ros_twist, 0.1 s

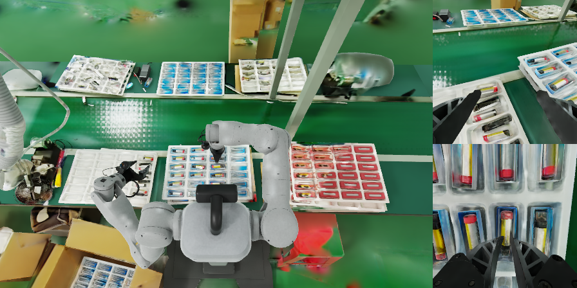R 425 5 88, -1 0 -100, 100 -4 -1, 15. L 355 395 148, 73 -34 -59, -38 -92 6, 82. Camera -145 -16 1280, 48 2 -88, 1 -100 -2

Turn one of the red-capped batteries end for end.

right_twist: {linear: {x: -0.001, y: 0.001, z: -0.015}, angular: {x: 0.00, y: 0.00, z: 0.00}}
right_gripper: {position: 0.014}
left_twist: {linear: {x: 0.000, y: 0.000, z: 0.000}, angular: {x: 0.00, y: 0.00, z: 0.00}}
left_gripper: {position: 0.082}
